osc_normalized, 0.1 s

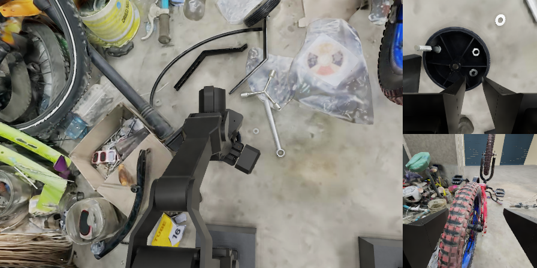R 360 -187 548, 98 2 -21, 1 -100 -2, 86. L 269 203 53, 1 1 -100, -44 -90 -1, 25. Camera 179 96 743, 18 24 -95, 4 -97 -23

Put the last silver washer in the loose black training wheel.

[0.000, 0.000, 0.000, 0.000, 0.000, 0.000, -0.99, 0.015, -0.014, -0.001, -0.002, 0.000, 0.005, 0.41]
